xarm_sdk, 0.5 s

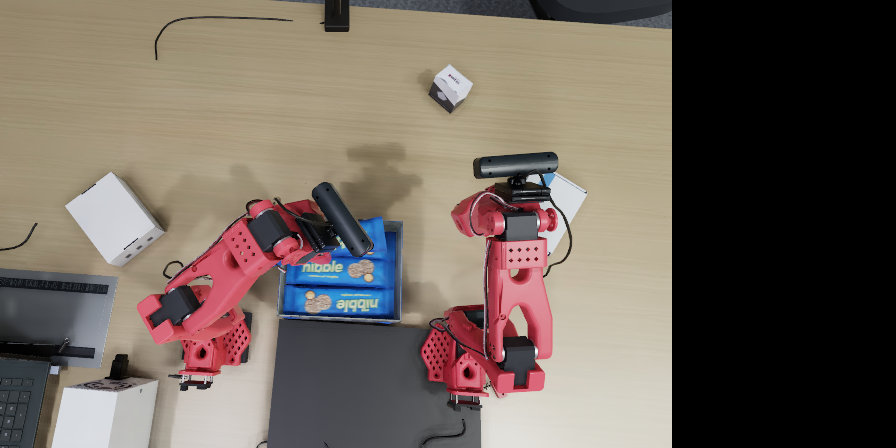R 185 -174 159, 39 4 -92, -48 86 -16, 44. L 122 24 164, 21 -26 -94, 97 20 16, 35. Camera 3 -3 700, 25 2 -97, 7 -100 0
right.set_servo_cartesian([184.6, -173.5, 159.1, -170.0, 20.8, -147.3])
right.set_gripper_position(322)
left.set_servo_cartesian([121.7, 23.8, 164.0, 170.4, 16.8, 98.6])
left.set_gripper_position(260)

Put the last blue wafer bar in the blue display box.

right.set_servo_cartesian([184.7, -173.4, 159.1, -170.0, 20.8, -147.3])
right.set_gripper_position(318)
left.set_servo_cartesian([101.0, 8.1, 166.2, 170.4, 16.9, 91.6])
left.set_gripper_position(212)
